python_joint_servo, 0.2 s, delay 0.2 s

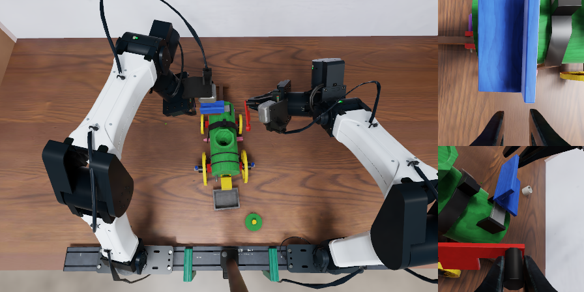R joints 8 97 65 -15 -56 -96, 381 -61 208, 26 87 -41, 67 14 73, 11. L joints -12 115 106 -76 22 73, 377 101 187, 0 -36 -93, -100 -5 2, 18. Camera 56 27 794, 34 0 -94, 0 -100 0
right.servo_j([0.145, 1.696, 1.127, -0.270, -0.982, -1.667])
right.gripper.move(0.011)
left.servo_j([-0.204, 2.010, 1.849, -1.329, 0.381, 1.271])
left.gripper.move(0.018)

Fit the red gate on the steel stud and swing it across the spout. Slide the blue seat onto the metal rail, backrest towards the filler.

right.gripper.move(0.000)
left.servo_j([-0.193, 1.971, 1.815, -1.327, 0.384, 1.279])
